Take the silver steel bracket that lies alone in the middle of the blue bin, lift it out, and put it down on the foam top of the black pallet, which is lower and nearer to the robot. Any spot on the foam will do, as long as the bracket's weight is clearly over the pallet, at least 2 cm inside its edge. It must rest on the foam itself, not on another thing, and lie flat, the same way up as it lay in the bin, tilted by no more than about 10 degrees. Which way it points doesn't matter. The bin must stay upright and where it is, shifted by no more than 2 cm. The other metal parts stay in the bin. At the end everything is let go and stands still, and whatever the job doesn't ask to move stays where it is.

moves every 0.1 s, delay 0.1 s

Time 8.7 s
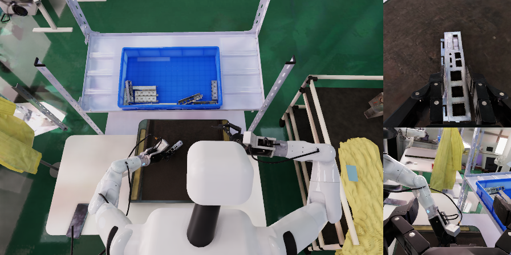C565 R509715340402509516514484598095e615719275 L470839375555567549566500425028e408743279

L500501500500500500526
L500501500500500500508
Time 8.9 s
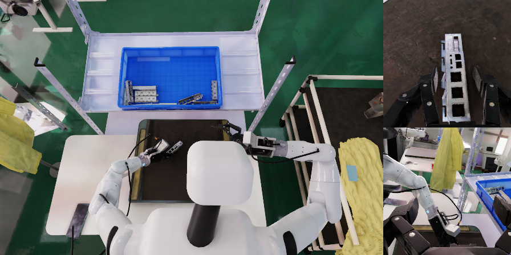C565 R509715340402509516514484598095e615719275 L470839375556567549567500426052e408743279

hold
hold
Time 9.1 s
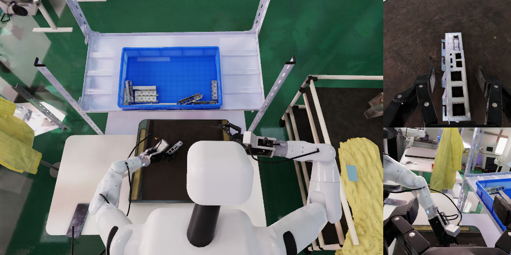C565 R509715340402509516514484598095e615719275 L470839375555567549567500426056e408743279

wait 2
L499489498
L497478497
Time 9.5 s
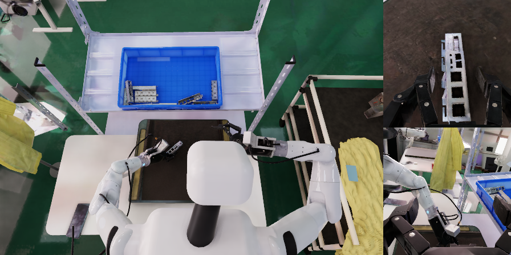C565 R509715340402509516514484598095e615719275 L471838375556567549567499426056e408743279

L489466494
L484459491
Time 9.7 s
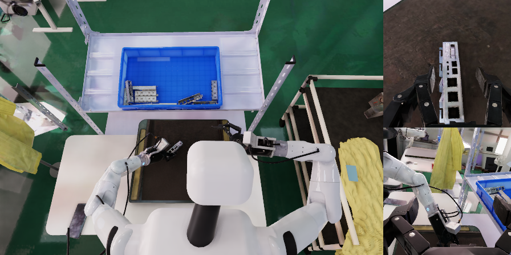C565 R509715340402509516514484598095e615719275 L472834374556566549567498426056e405741278

L482462490501501503500
L482469491501501503500
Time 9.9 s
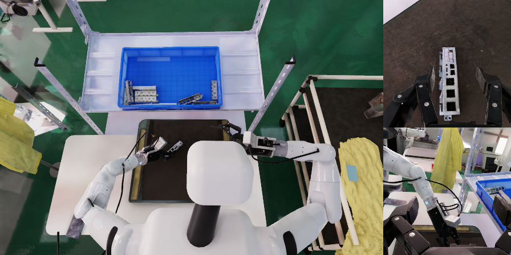C565 R509715340402509516514484598095e615719275 L469824372556567549567498426056e397735275

L488482496
L493495500
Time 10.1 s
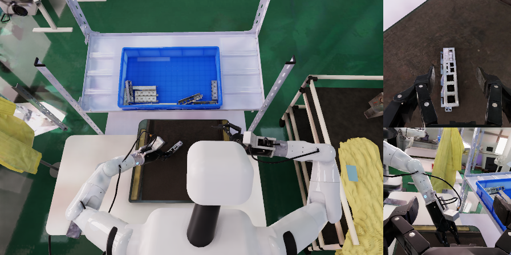C565 R509715340402509516514484598095e615719275 L467818370556567549567499426056e393731273

L498501499
hold
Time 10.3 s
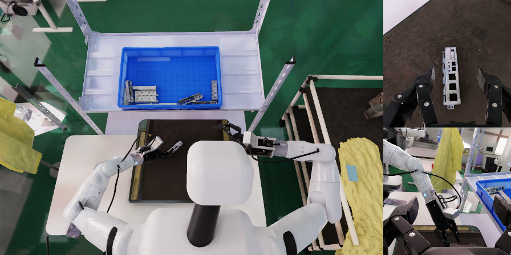C565 R509715340402509516514484598095e615719275 L466818370555567549567500425056e392730273

hold
L498500500
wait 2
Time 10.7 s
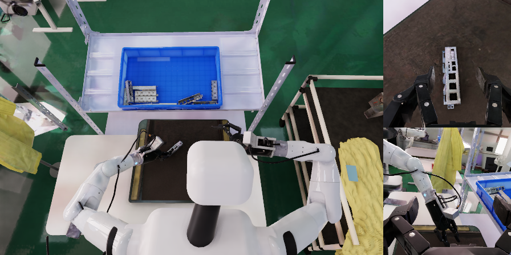C565 R509715340402509516514484598095e615719275 L466818370555567549567500425056e392730273

hold
hold
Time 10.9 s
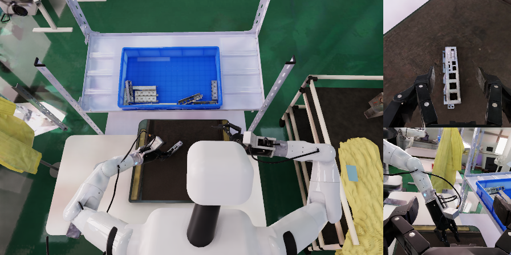C565 R509715340402509516514484598095e615719275 L466818370555567549567500425056e392730273

hold
hold
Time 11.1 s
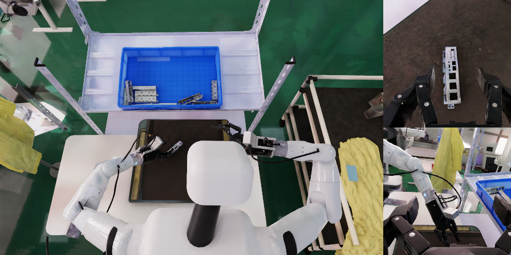C565 R509715340402509516514484598095e615719275 L466818370555567549567500425056e392730273

hold
hold
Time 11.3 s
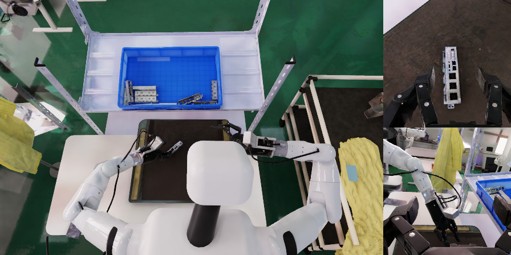C565 R509715340402509516514484598095e615719275 L466818370555567549567500425056e392730273

hold
hold
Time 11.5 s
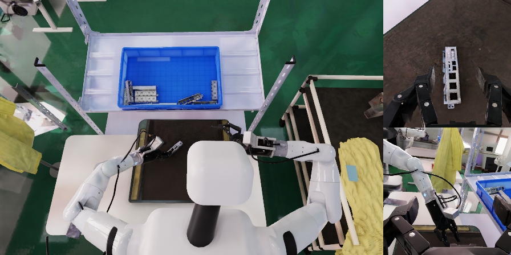C565 R509715340402509516514484598095e615719275 L466818370555567549567500425056e392730273

hold
hold
